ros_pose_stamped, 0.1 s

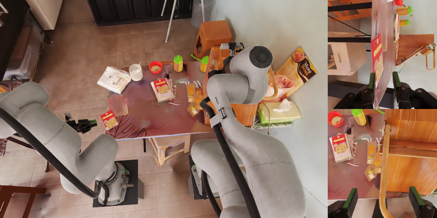R 344 -325 410, 49 1 -87, 1 -100 0, 85. L 324 405 37, 39 -89 -26, 12 -23 97, 30. Camera -182 -32 1103, 47 -1 -88, -7 -100 -2
right_pose: {position: {x: 0.3444, y: -0.3246, z: 0.4105}, orientation: {x: -0.967, y: -0.004, z: -0.253, w: 0.003}}
right_gripper: {position: 0.0855}
left_pose: {position: {x: 0.3239, y: 0.4052, z: 0.0373}, orientation: {x: 0.776, y: 0.167, z: 0.120, w: 0.597}}
left_gripper: {position: 0.0300}

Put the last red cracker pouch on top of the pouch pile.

right_gripper: {position: 0.0856}
left_pose: {position: {x: 0.3411, y: 0.3913, z: 0.0055}, orientation: {x: 0.690, y: 0.165, z: 0.163, w: 0.686}}
